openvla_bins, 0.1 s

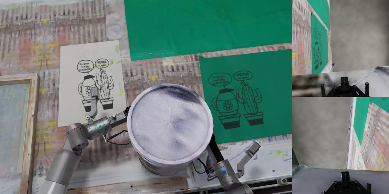R 196 106 957, -36 -84 40, 2 43 90, 0. L -6 40 980, 90 -39 18, 0 -43 -90, 0. Camera 1071, 0 -43 -90

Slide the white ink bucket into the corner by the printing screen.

126 130 127 128 129 130 0 126 129 128 128 128 128 0
